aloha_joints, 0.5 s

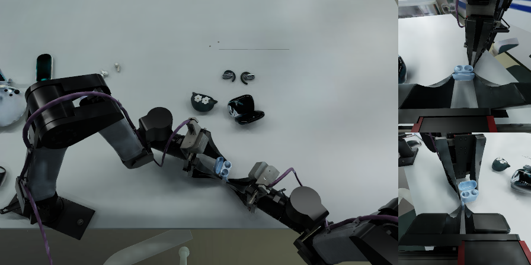R joints 54 122 33 78 -20 -3, 217 -2 21, 27 95 -16, 96 -27 -1, 7. L joints -39 125 38 78 52 6, 242 34 31, -2 -100 -9, -100 2 1, 45. Camera 4 2 706, 42 16 -89, 35 -94 -1
[-0.684, 2.174, 0.661, 1.369, 0.902, 0.099, 0.52, 0.950, 2.126, 0.583, 1.368, -0.346, -0.048, 0.08]

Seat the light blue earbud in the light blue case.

[-0.654, 2.172, 0.644, 1.385, 0.907, 0.103, 0.32, 0.944, 2.114, 0.560, 1.367, -0.338, -0.051, 0.00]
